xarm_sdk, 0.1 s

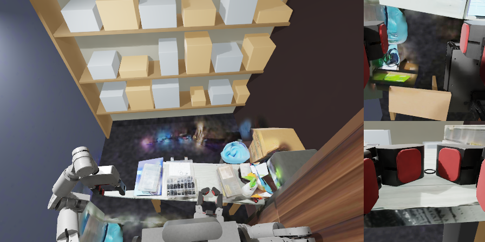R 407 -175 20, 98 -20 -3, -20 -98 -1, 2. L 376 428 144, -1 0 -100, -4 -100 0, 106. Camera -47 22 1266, 65 -3 -76, -7 -100 -2
right.set_servo_cartesian([407.3, -174.9, 20.0, -156.9, -88.2, -34.5])
right.set_gripper_position(18)
left.set_servo_cartesian([376.4, 427.6, 144.4, -179.9, 0.7, -2.3])
left.set_gripper_position(850)

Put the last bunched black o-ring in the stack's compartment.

right.set_servo_cartesian([407.3, -175.0, 20.0, -156.8, -88.2, -34.6])
right.set_gripper_position(15)
left.set_servo_cartesian([376.3, 427.6, 144.3, -180.0, 0.7, -2.3])
